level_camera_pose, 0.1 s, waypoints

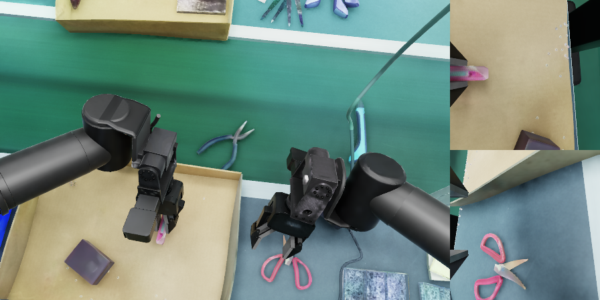R 90 775 79, -31 81 -49, 94 20 -27, 58. L -131 812 130, -6 91 -41, -98 2 18, 18. Camera 860, 0 94 34, 100 0 0
R523694270469581451594520473058 L467703282494591459402502518018

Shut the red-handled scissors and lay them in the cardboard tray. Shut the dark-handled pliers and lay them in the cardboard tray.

R533699260487590458597502475069 L468709283493590458401500516000
